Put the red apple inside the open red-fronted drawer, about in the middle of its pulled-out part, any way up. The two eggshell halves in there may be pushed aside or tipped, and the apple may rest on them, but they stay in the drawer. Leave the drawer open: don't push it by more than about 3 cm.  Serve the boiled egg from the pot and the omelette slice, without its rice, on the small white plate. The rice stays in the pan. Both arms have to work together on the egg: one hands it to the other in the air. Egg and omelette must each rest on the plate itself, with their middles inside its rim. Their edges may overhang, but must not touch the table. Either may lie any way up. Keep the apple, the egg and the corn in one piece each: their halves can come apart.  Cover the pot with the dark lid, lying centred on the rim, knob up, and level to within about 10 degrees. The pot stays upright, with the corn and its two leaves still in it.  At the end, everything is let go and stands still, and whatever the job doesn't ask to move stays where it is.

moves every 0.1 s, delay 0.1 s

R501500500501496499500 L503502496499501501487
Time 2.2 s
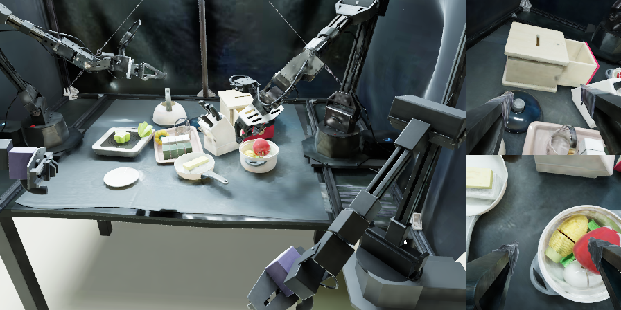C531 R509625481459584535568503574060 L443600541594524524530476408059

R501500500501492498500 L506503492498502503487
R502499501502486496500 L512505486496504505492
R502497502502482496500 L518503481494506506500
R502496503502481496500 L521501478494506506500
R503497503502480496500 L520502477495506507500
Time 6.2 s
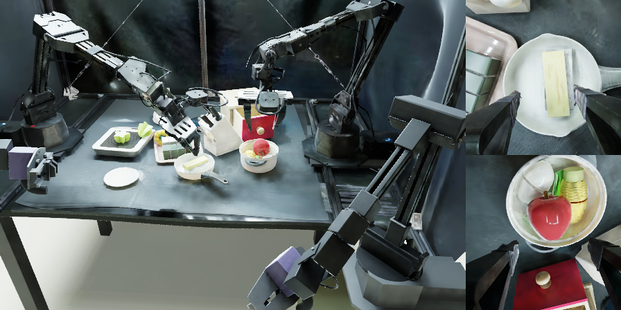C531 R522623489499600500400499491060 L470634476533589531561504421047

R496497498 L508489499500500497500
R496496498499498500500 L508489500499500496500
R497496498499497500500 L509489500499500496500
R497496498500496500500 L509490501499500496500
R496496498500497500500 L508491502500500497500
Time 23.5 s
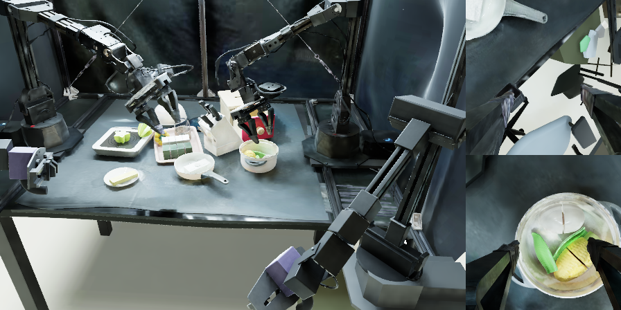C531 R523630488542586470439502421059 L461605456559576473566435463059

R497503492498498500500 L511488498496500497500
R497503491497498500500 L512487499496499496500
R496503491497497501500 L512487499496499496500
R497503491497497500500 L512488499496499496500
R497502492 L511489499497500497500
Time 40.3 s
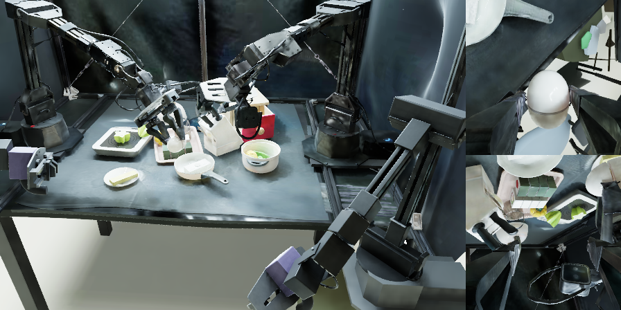C531 R486597466454579541418480446059 L463616455556576468566435462037

R512500533489520500500 L476507508504504505500
R511501533489521501500 L476507508503504505500
R509501533489521501500 L476509508503504505500
R508502533489521500500 L476508508503504505500
R506503533489520500500 L476509508504504506500
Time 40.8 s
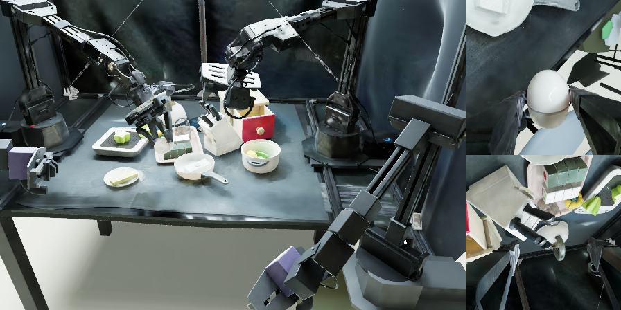C531 R490596480464585539407471477059 L454618457549581469567442454037

R504504533488521500500 L476509508504504506500
R502505532488521500500 L476509507504504506500
R500505532488521501500 L475509508504504505500
R497504531488520501500 L475510508504505506500
R495503531488520501500 L474510506504505506500
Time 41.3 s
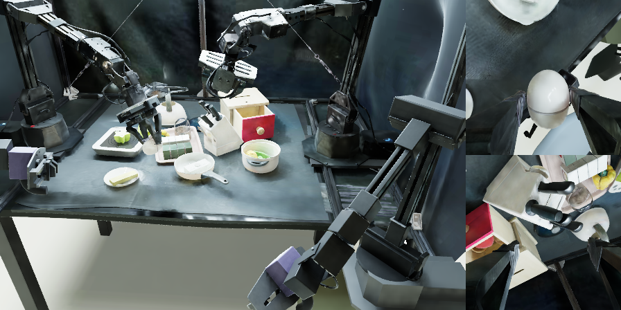C531 R491597495475591533405470511059 L446621460541586470568449447037

R494503532488521501500 L475510506504505506500
R492503531488521502500 L474510506504505506500
R491503531488521502500 L474510505504505506500
R491504531488521502500 L474511505504505506500
R491505530487521502500 L474511505504505506500
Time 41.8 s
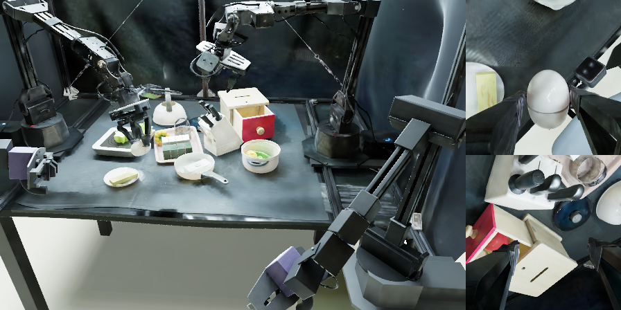C531 R489597509481595525414472543059 L437624463533590472568457440037

R491505531487521501500 L473511506504505506500
R491505531487521501500 L473511506504505506500
R491505531487521501500 L473511506504505506500
R491505531488520502500 L474512506504505506500
R491505531488520502500 L474512506504505506500
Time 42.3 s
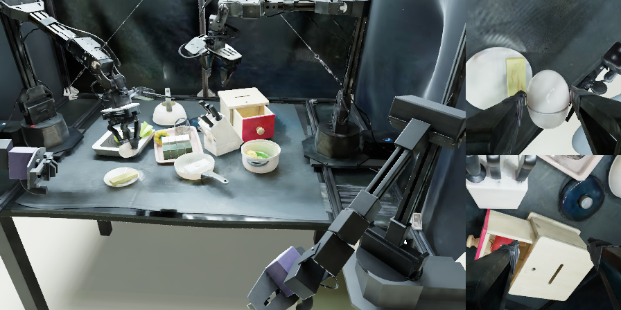C531 R486597523484598513432480571059 L428626465525594475566465434037

R490505530487521502500 L475513505505505506500
R490507529487521501500 L477514505505506507500
R490509526487521502500 L479516504504505506500
R489512525487521502500 L481518505504504506500
R487518526489517502500 L483518503503503505500
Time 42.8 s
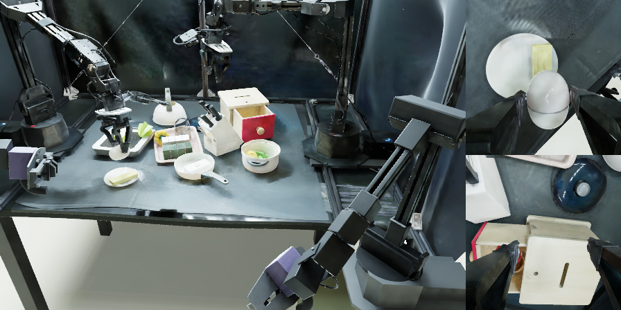C531 R483600536484599501458492590059 L422630467518596478563472428037

R485524529491513501500 L486519503502502503500
R488519521494509501500 L489516503
R488523517496505501500 L491514502
R485528514498502502500 L491515502501500503500
R483536516 L491516502501500503500
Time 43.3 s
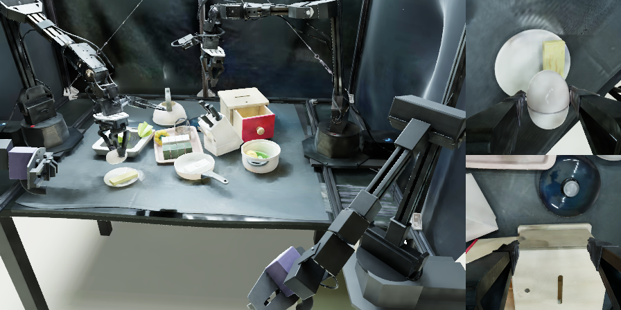C531 R479609545483599496469499595059 L420634467517596479563473427037

R488527512 L492513502
R491528510 L491513502501501503500
R491528508 L492513502502501503500
R491529508 L492513502
R493527506 L492513502
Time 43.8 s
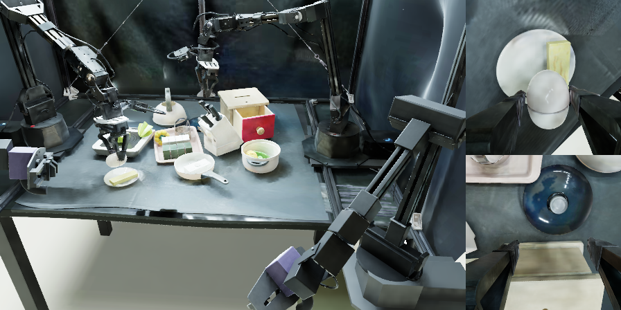C531 R474620550482598496469498595059 L419636467516596479563473427037

R494522505 L492512502
R495518504 L492511502
R497513502 L492510502
R498511502 L493509502
R498510502 L492509502
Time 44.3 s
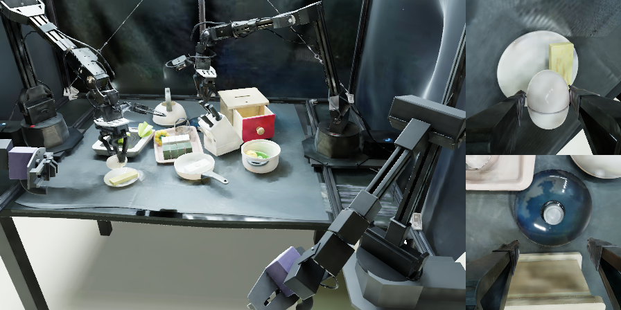C531 R472626552482598496469498595059 L419637467516596479563473427037

R498511502 L493509502
R498511502 L492509502
R498510502 L493509502
R498511502 L492509502
R498510501 L492509502
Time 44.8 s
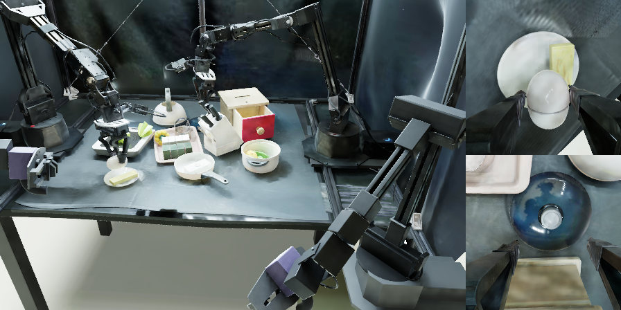C531 R472629552483598496469498595059 L419638467516596479563473427037

R499507501 L492508502
R499505501 L492508502
R499504501 L494507501
R500504501 L496504501
R500503501 L498502501
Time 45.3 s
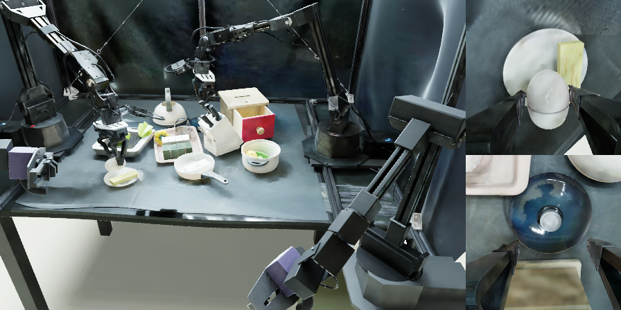C531 R471630553483598496469499595059 L417640467514597480563475426037

R499502500
R500502500
hold
hold
hold
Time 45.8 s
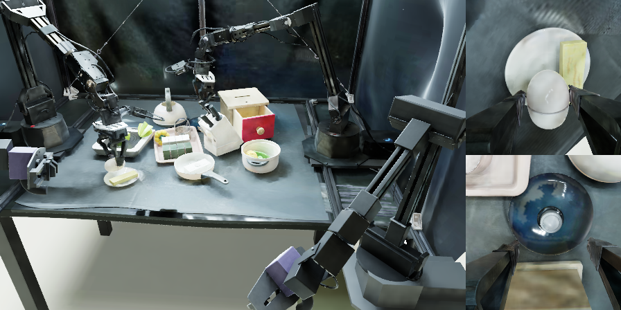C531 R471631553482598495469500595059 L417640468514597480563476426037

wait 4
R499506499500498500495 L501501500
R498512500500496500495 L500503500
R498520498500495499494 L501506501
R498523497499495499494 L500507502
R499522497500495499494 L501507502
R500516497500496500494 L500505502
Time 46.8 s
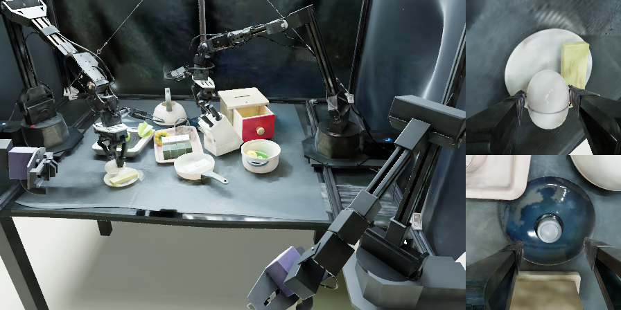C531 R470638553483598494463499593050 L417642467514597480563475426037

R500513497500498500494 L501504502
R501512497499499499495 L501505503
R502512496 L502505503
R501510497 L502505503
R501509497 L502504503
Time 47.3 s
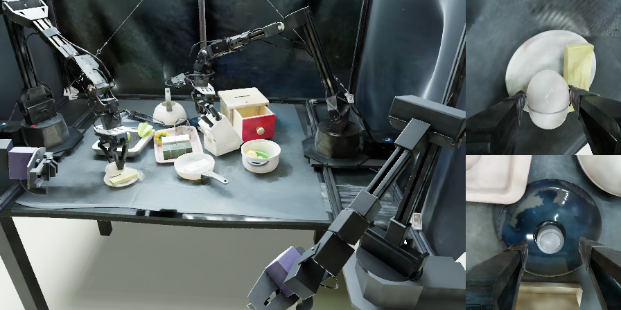C531 R470642553483598494461499592044 L417644467514597480562475426037

R501507497 L501504504
R501508497 L501503504
R502508497 L502504504
R502507497 L502503504
R501505497 L502502504
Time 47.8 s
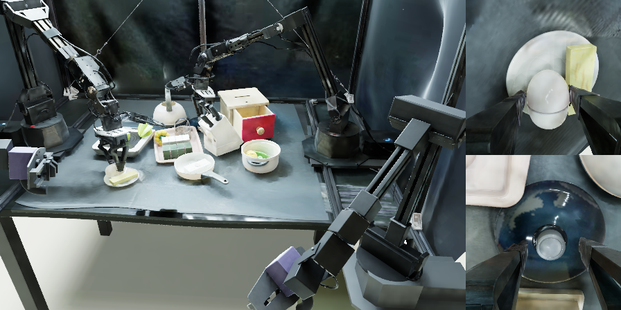C531 R470645553483598493461499592044 L417645467514597480562475426037

R501503497 L502502504
R502502497 L502501504
R501501497 L502501504
R501501497 L502501504
R502501498 L501501503
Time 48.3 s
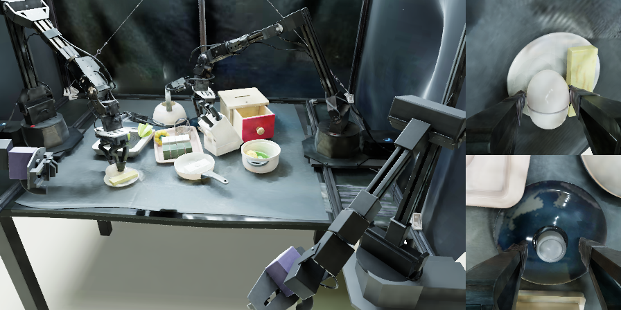C531 R470645553483598493461500592044 L417645468514597480563475426037

R501501497
R500500498
R500500498
hold
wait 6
R500499500500500501494 L501499500500500499514
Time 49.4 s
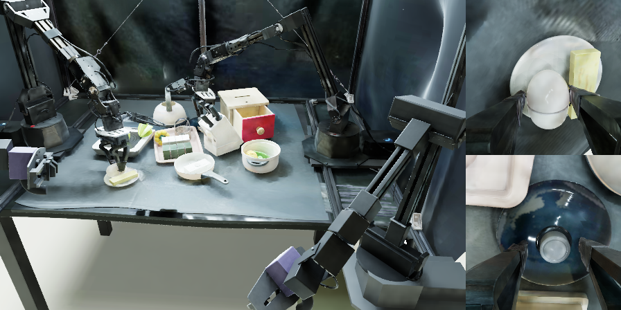C531 R470646552484598493461500592044 L417645469514597480563476426037

R499498500500500501494 L501499500500500499511
R499498501501500501488 L500499500499500500506
R499498501501500500488
R499498502501500500488
R500498501500500500488
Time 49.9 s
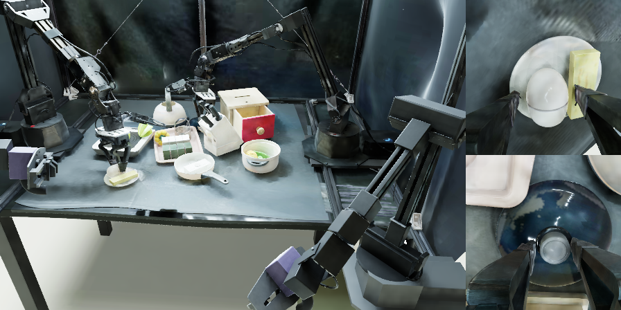C531 R471646553484598493461500592026 L417645469514597479563475426048

R499498500500501501488
R499498500500501501494
R499498500500500501494
R499498500500500501494
R499498500500500500504
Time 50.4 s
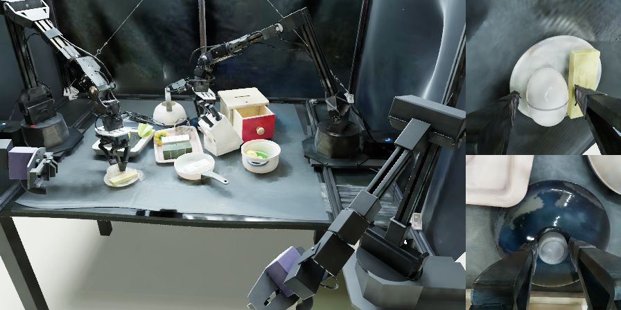C531 R471646552484598493461500592026 L417645469514597479563475426048

hold
R499498499
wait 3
R500499503 L500499499
R499497506 L500498499
R500496512 L501495500
R500496516 L501493500
R502485516 L502491499
R502476513 L503491499
R501466507 L503491498
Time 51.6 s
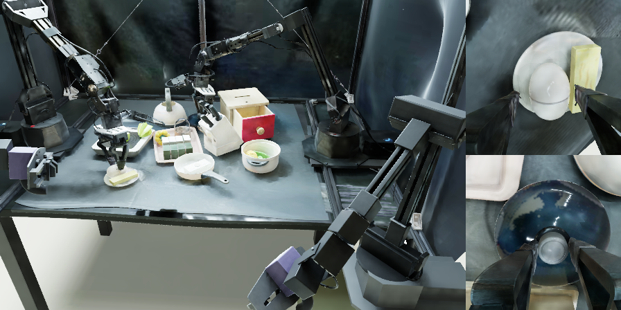C531 R470641555484598493461500592026 L416643469513597479562476426048

R500460504 L504491498
R499459504 L504492498
R500459502 L505491498
R501458500 L504491498
R501458498 L504492498
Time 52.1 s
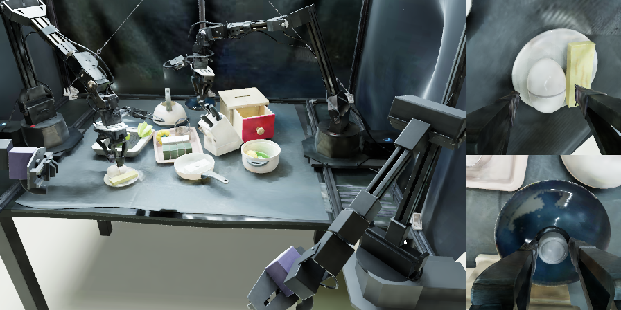C531 R470623555484598493461500592026 L416641469513597479562476426048

R500471499 L505493498
R508477492 L505493498
R516479486 L504493498
R522477480 L504492498
R527487477 L504491498
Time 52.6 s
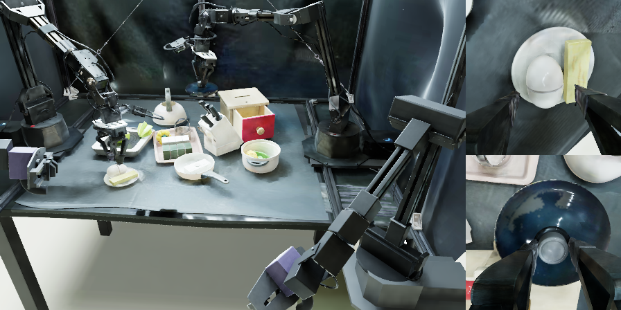C531 R474609550482598493461499592026 L416639469513597479562476426048

R531497474 L504488498
R533503473 L504487499
R523506482 L505490498
R523508482 L505490498
R527509479 L504489498
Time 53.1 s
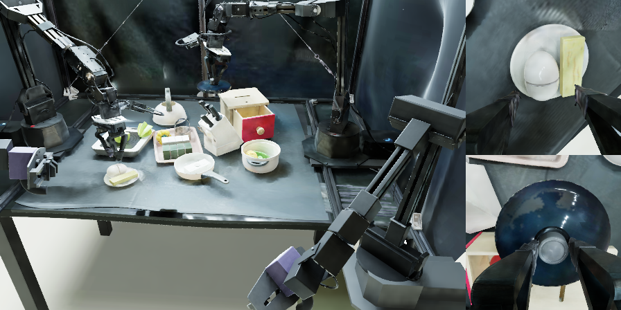C531 R485606540482598493461499592026 L416636469513597479562476426048

R532508474 L504487498
R523508481 L504490498
R522510481 L504490499
R525512478 L504489499
R528511472 L504487498
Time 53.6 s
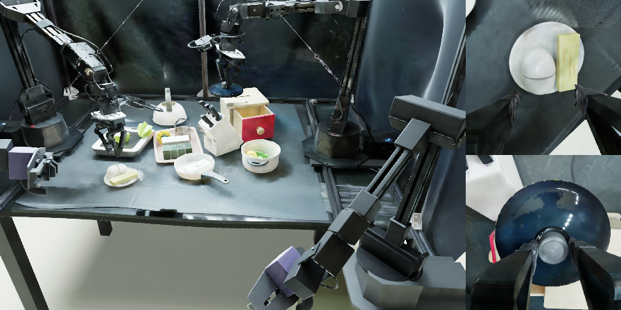C531 R496605530481598494461498592026 L416632469513597479562476425048

R521511479 L505489498
R520512479 L504489499
R522514475499501497500 L504488499
R525514469499500497500 L504487499
R517513479500500497500 L505490498
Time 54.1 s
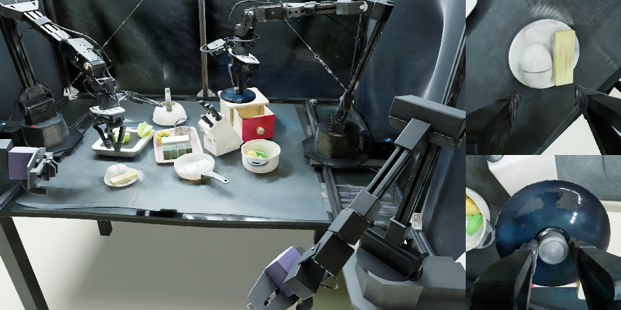C531 R506606518480598493461498592026 L416629469513597479562476425048

R517514478500500496500 L505490498
R519515474500501496500 L504488498
R522516467500500496500 L504486499
R515514477500499496500 L504490499
R515519478500499496500 L504490498
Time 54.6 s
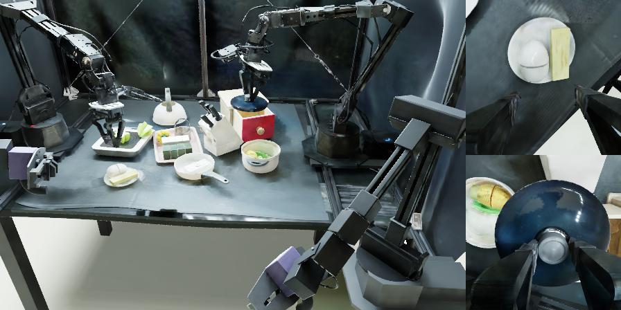C531 R513607505479598493461498592026 L416625469513597479562476425048

R517523476500500495500 L505488498
R520526469500500496500 L505486499
R514522479501499496500 L504490498
R509526485501499496500 L504490499
R507531489501500495500 L505490499
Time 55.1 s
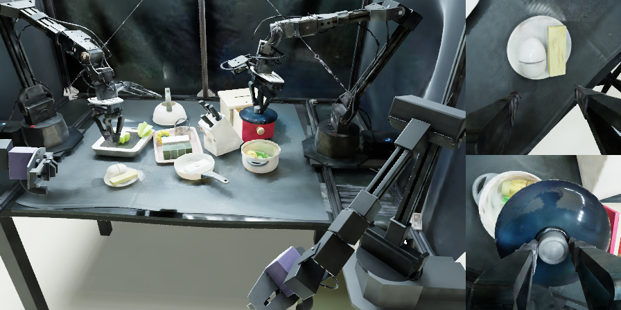C531 R519612495479597492461499592026 L416622469513597479562476425048

R507533489501500495500 L504490499
R506530490501500496500 L504490499
R505527493501500495500 L504492499
R505524495502500495500 L505493498
R504520498502500495500 L505494498
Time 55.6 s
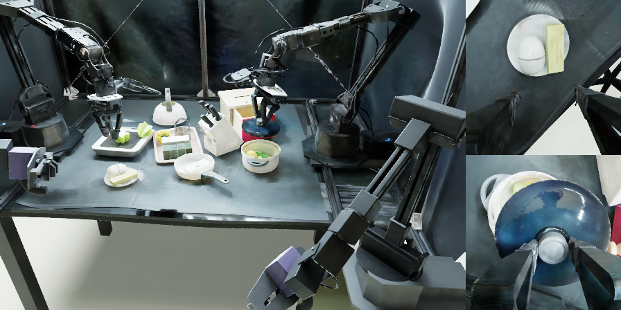C531 R521619490479597492461500592026 L416620469513597479562476425048

R503519499502500495500 L504494499
R503519500502500495500 L504495499
R503519499501500495500 L505494498
R504519499501500495500 L505494498
R504519499501500495500 L505495498
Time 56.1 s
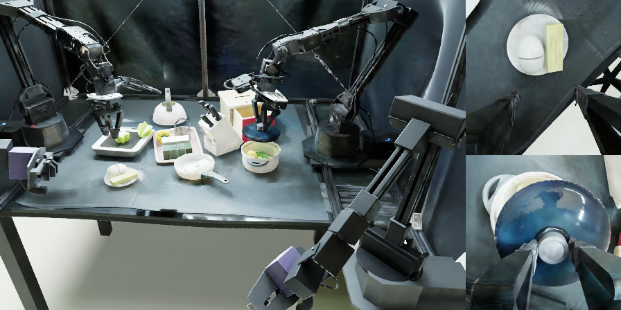C531 R521622489478597492461499592026 L416619469513597479562476425048

R504519499502500495500 L504495499
R504517500502500495500 L505495499
R503515501502500495500 L504495499
R503514502502500495500 L503497499
R503513503501500495500 L502499499
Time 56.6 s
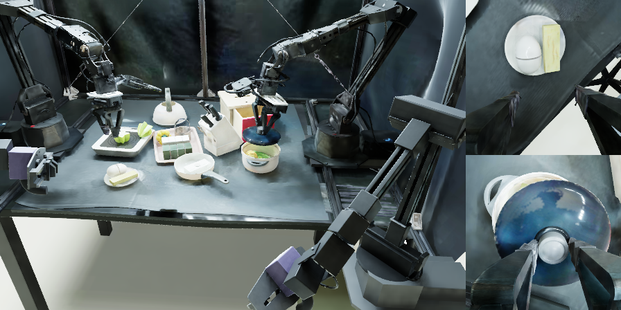C531 R521624488478597492461499592026 L417618469514597479562475426048

R504513503501500495500 L502499499
R504513503502500495500 L502499499
R502509503501500496500
R501505502
R501502501
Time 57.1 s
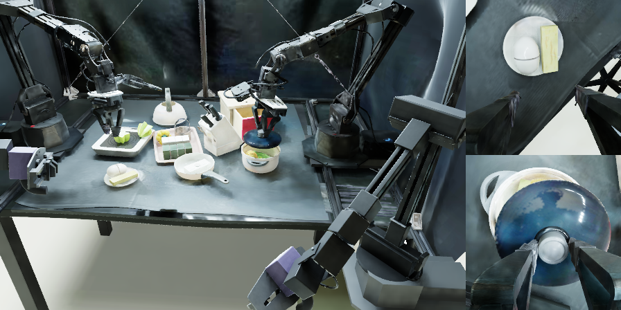C531 R522627488483598493461500592026 L417618469514597479562475426048

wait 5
R499501497
R498503494
R496504491
R496505490
R497504491
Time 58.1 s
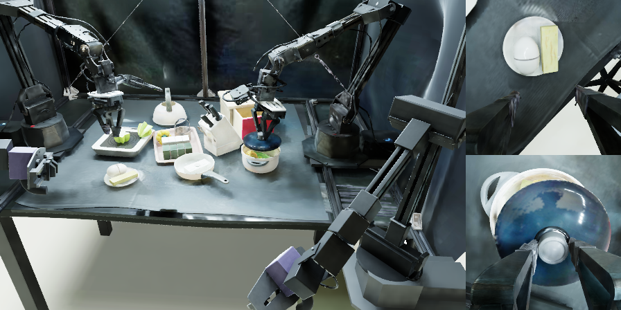C531 R521628487484598492461501592026 L417618469514597479562475426048

R497503492
R498504495
R499505496
R499506497
R500505498
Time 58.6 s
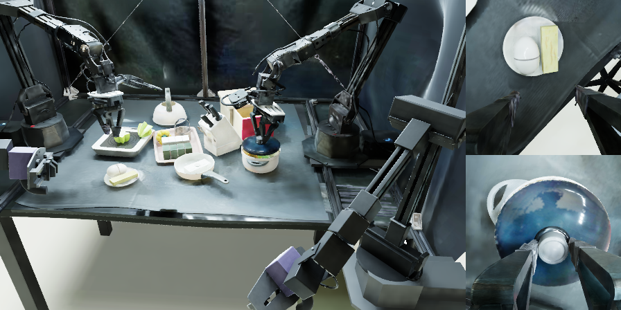C531 R520630485483598492461501592026 L417618469514597479563475426048

R500503498
R500502498
R500501498
hold
hold
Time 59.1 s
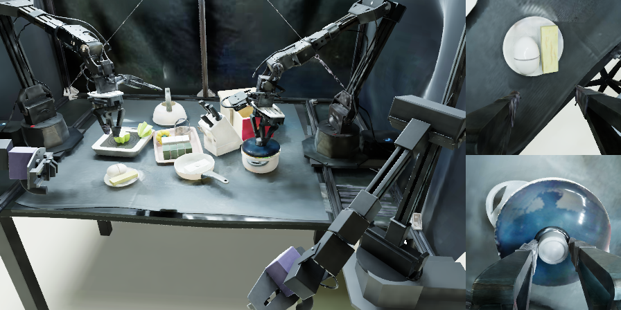C531 R520631485483598492461501592026 L417618469514597479563475426048

hold
hold
hold
hold
hold
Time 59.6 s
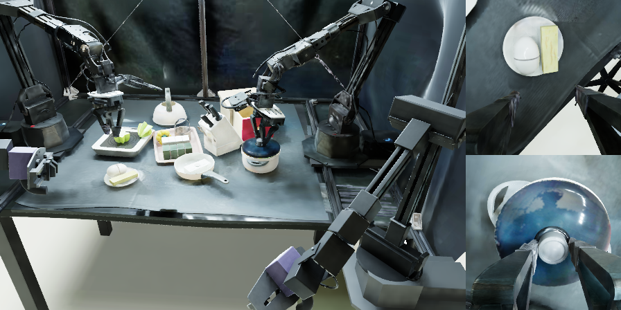C531 R520631484483598492461501592026 L417618469514597479563475426048

R500500500500500501525
R500500500501500501525
R500499500500500500517
hold
hold
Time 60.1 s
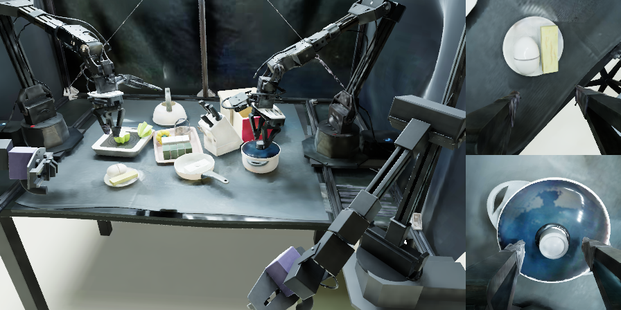C531 R521632484483598493461500592050 L417618469514597479563475426048

hold
R498499501
R499494500
R499490501
R498480500
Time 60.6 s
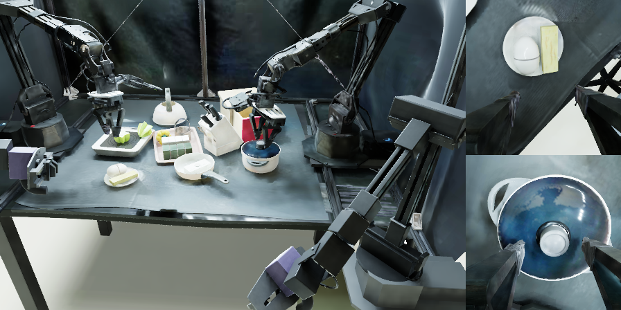C531 R521631484484598493461501592050 L417618469514597479563475426048

R497473500
R496460500
R496451500
R497458500
R497469500
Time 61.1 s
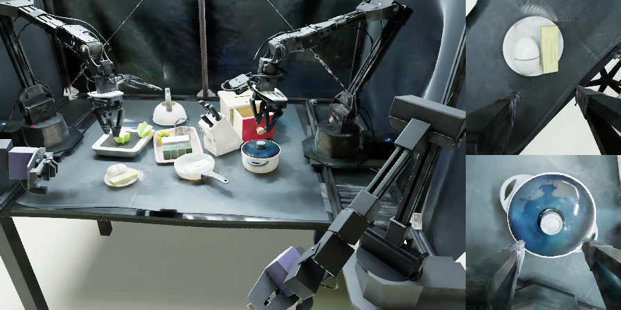C531 R521616484484598493461501592050 L417618469514597479563475426048

R497483500
R497491500
R497496500
R497496500
R497496500
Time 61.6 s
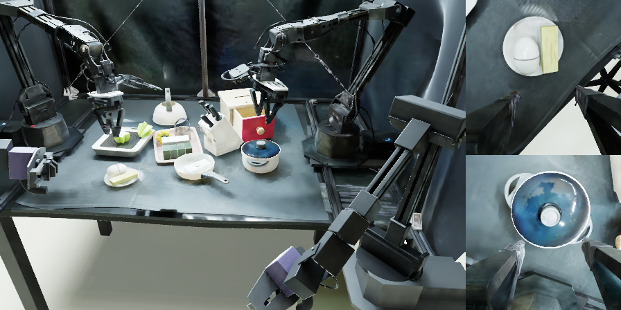C531 R521612484484598493460501592050 L417618469514597479563475426048

R497496500
R497497500
R498499500
hold
hold
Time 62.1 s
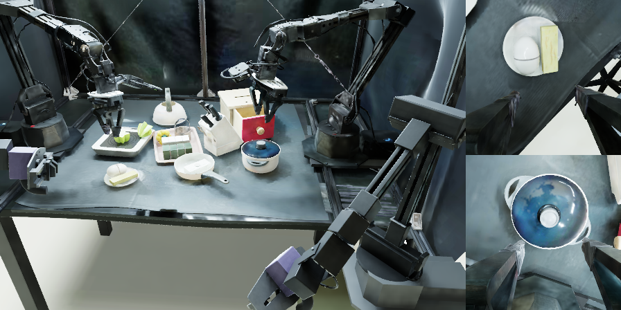C531 R521611484483598493461500592050 L417618469514597479563475426048

hold
hold
hold
hold
hold
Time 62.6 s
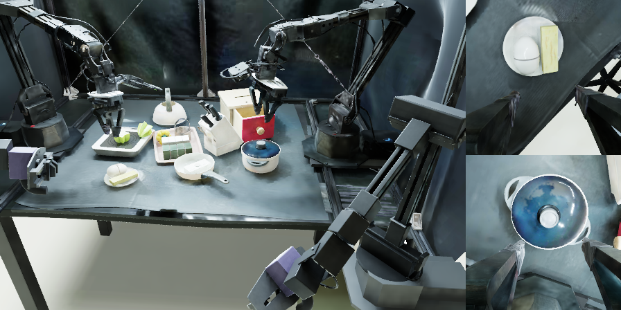C531 R521611484483598493461500592050 L417618469514597479563475426048

hold
hold
hold
hold
hold
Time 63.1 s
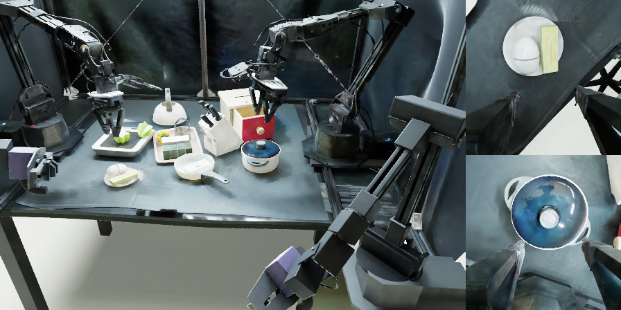C531 R521611484483598493461500592050 L417618469514597479563475426048

done
